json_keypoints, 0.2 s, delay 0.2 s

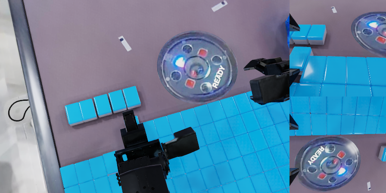R 407 -275 100, 37 34 -86, 92 0 39, 65. L 386 39 51, 65 -2 -76, -76 -5 -65, 65. Camera 158 64 925, 32 -8 -94, -25 -97 0
{"right": {"points": [362.8, -316.1, 203.5, 368.0, -274.9, 83.1, 446.4, -275.1, 116.7]}, "left": {"points": [308.2, 41.2, 142.6, 353.6, 36.8, 23.7, 418.5, 41.2, 79.0]}}

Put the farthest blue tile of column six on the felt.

{"right": {"points": [362.9, -316.0, 203.4, 367.9, -274.7, 83.0, 446.7, -274.8, 116.7]}, "left": {"points": [346.1, 62.5, 161.5, 347.3, 35.8, 36.9, 428.1, 42.3, 66.0]}}
